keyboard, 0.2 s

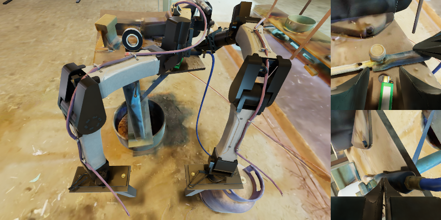R 153 354 626, -57 53 63, 37 85 -38, 0. L 68 327 577, 21 18 96, 98 -3 -21, 44. Camera 1352, 1 81 58, 100 -1 0

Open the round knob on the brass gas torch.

R> f9 L> d1 r2 w12 i8 q2 l2
